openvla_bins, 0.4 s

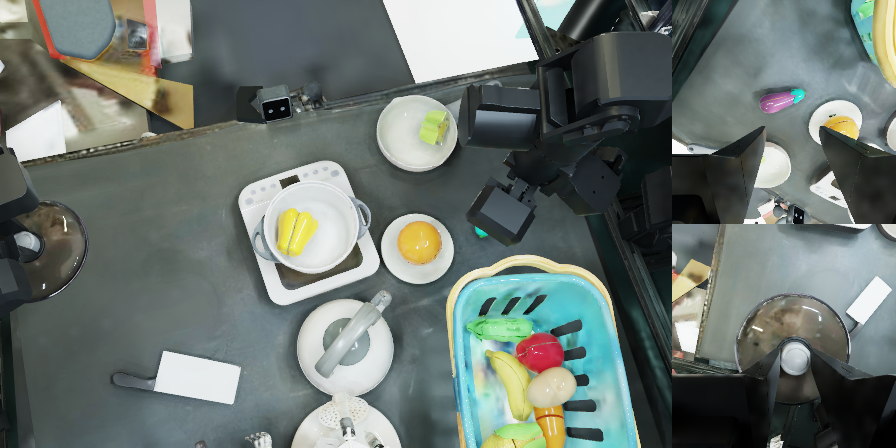R -335 19 614, 19 22 96, 48 83 -28, 23. L 211 -46 703, -5 28 96, -57 78 -26, 49. Camera 781, 1 -31 -95

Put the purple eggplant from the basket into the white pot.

128 128 128 128 128 128 50 130 126 140 115 149 181 144
